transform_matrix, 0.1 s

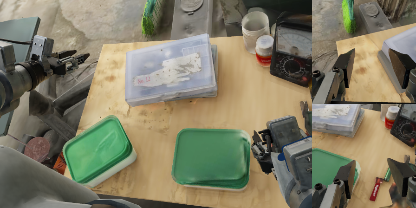R 287 -325 192, 72 31 -61, 40 -92 0, 47. L 495 160 200, 76 -23 -60, -29 -96 0, 47. Camera 12 -348 830, 43 35 -83, 16 -94 -31
right matrix: 0.565 0.396 0.724 0.287 0.242 -0.918 0.314 -0.325 0.789 -0.002 -0.614 0.192; gripper: 0.047
left matrix: 0.575 -0.291 0.765 0.495 -0.172 -0.957 -0.235 0.160 0.800 0.004 -0.600 0.200; gripper: 0.047

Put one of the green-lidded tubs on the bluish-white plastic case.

right matrix: 0.556 0.513 0.653 0.279 0.333 -0.858 0.391 -0.324 0.761 0.000 -0.649 0.174; gripper: 0.001
left matrix: 0.573 -0.436 0.694 0.449 -0.267 -0.900 -0.346 0.113 0.775 0.013 -0.632 0.192; gripper: 0.001
